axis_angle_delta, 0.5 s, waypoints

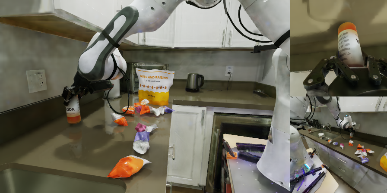R 802 0 118, 58 0 -81, 0 100 0, 59. Camera 237 527 307, 36 -91 -22, -93 -37 2

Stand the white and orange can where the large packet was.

position: -7.4 3.1 0.3; rotation: 0.00 -0.11 0.99 3.2; gripper: 1.9
